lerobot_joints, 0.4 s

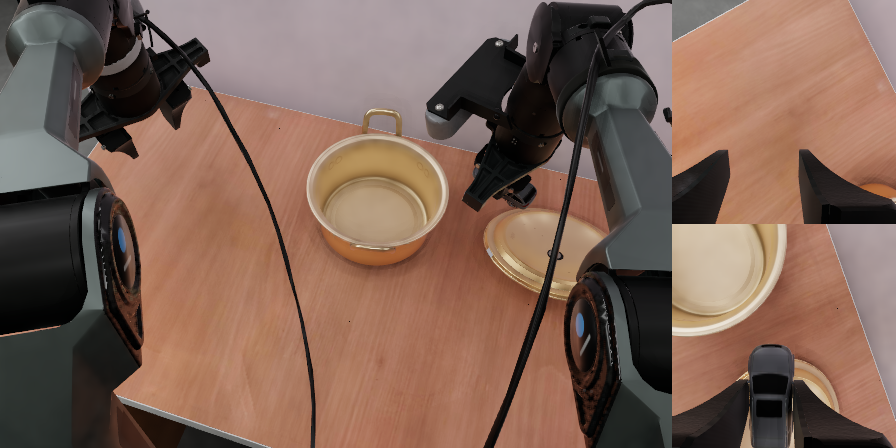R joints 15 114 -97 2 66 -52, 424 -32 126, 17 6 -98, 91 -39 14, 29. L joints 25 97 -82 -1 65 -32, 339 338 160, 21 12 -97, 85 -52 12, 47. Camera -27 10 658, 53 17 -83, 31 -95 0
{"right_j1.pos": 14.5, "right_j2.pos": 113.9, "right_j3.pos": -97.2, "right_j4.pos": 2.4, "right_j5.pos": 66.4, "right_j6.pos": -52.1, "right_grip.pos": 29, "left_j1.pos": 25.4, "left_j2.pos": 97.3, "left_j3.pos": -81.7, "left_j4.pos": -0.6, "left_j5.pos": 65.2, "left_j6.pos": -31.9, "left_grip.pos": 48}

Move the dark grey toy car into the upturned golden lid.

{"right_j1.pos": 5.2, "right_j2.pos": 119.1, "right_j3.pos": -96.1, "right_j4.pos": 2.0, "right_j5.pos": 66.5, "right_j6.pos": -81.9, "right_grip.pos": 0, "left_j1.pos": 25.4, "left_j2.pos": 97.3, "left_j3.pos": -81.7, "left_j4.pos": -0.6, "left_j5.pos": 65.2, "left_j6.pos": -31.9, "left_grip.pos": 48}
